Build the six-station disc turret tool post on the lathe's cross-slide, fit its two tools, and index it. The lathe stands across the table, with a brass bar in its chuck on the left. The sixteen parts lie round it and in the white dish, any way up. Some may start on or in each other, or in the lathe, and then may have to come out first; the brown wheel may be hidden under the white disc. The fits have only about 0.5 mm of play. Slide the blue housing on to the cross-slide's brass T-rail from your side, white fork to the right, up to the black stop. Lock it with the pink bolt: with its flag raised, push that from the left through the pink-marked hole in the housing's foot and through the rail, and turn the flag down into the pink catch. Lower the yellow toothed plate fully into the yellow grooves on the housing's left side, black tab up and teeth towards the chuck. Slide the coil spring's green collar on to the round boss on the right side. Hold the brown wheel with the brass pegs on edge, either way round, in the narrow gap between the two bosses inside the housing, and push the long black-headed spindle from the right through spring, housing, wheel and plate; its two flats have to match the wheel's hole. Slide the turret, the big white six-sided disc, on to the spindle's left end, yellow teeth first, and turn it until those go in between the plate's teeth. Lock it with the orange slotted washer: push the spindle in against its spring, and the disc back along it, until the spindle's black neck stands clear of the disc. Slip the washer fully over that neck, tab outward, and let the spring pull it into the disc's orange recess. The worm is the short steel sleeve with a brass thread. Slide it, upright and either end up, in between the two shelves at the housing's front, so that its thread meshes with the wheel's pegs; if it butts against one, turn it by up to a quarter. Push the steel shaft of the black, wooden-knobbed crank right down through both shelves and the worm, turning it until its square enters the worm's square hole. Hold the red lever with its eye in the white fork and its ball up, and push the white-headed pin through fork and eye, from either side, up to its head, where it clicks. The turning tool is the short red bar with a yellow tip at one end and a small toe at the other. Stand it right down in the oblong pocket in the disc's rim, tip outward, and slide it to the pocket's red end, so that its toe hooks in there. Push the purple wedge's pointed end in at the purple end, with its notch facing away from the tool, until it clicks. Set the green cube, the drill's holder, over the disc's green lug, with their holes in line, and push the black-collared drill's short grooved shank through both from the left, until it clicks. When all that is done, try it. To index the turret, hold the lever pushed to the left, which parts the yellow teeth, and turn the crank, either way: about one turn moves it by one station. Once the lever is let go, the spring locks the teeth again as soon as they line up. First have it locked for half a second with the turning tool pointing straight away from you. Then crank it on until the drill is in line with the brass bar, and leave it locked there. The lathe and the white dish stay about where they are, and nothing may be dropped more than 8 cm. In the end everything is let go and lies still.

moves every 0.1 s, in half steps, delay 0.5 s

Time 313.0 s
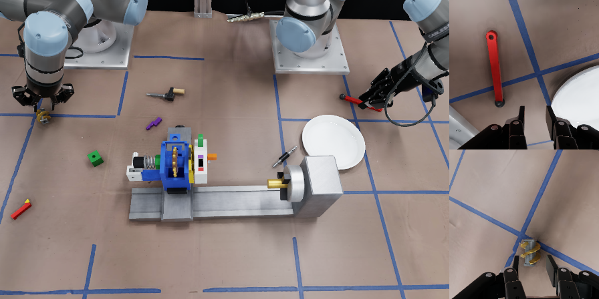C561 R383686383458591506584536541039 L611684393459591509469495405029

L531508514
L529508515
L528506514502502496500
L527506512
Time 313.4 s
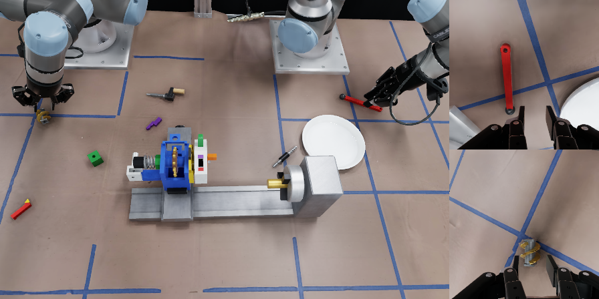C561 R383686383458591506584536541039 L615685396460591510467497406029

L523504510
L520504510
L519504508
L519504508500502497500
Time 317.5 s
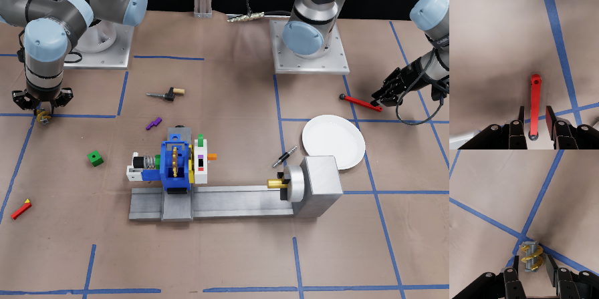C561 R381691382458591506584536541039 L625693402465593513465500406029

R496512501 L493510500
R496512501 L493510500
R496510501 L493510500
R497510502 L493510500
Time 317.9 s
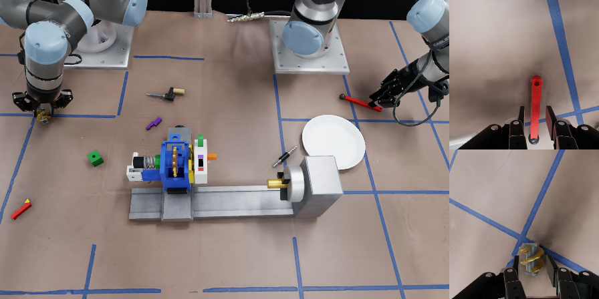C561 R380692383458591506584536541039 L624694402465593513465500406029

R497510502 L493508500
R498508501 L493508500
R498508501 L493508500
R498508501 L493508500
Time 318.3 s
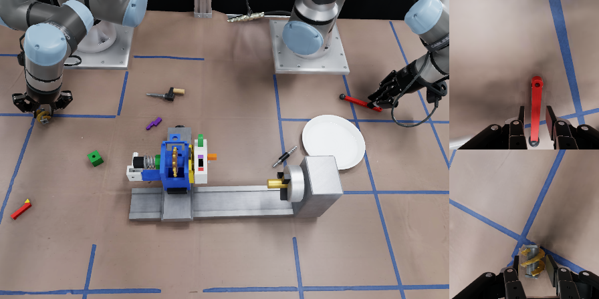C561 R379694383458591506584536541039 L624696403465593513465500406029

R497510500 L493508500
R497510500 L493508500
R496510501 L493508500
R498508501 L494506499
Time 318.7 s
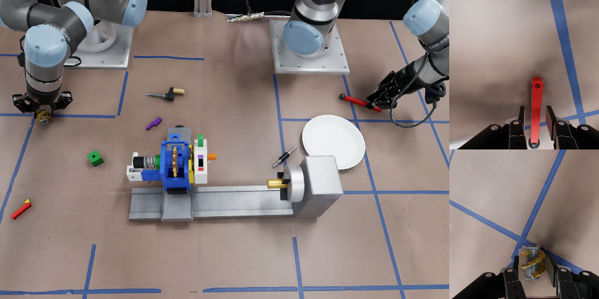C561 R379695383458591506584536541039 L623697403465593513465500406029

R498506501500502500461 L494504499500500500472
R498504501500502500461 L496502498500500500472
R500502500500502500461 L497502500500500500472
hold
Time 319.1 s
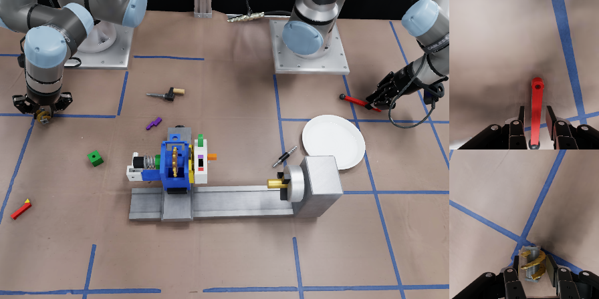C561 R379695383458591506584536541039 L623698403465593513465500406029

R500502500500500500465 L497500500500500500485
R500502500500500500465 L497500500500500500489
R500502500500500500465 L497500500500500500489
L497500500500500500489
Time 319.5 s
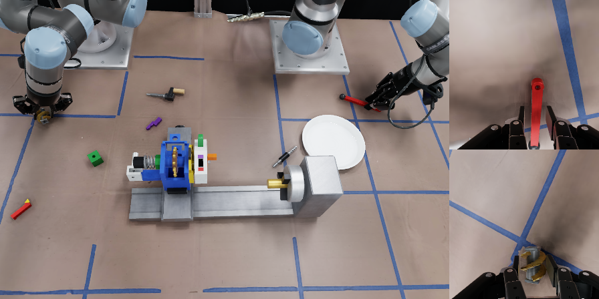C561 R378696383458591506584536541034 L623698403465593513465500406016

hold
hold
hold
hold
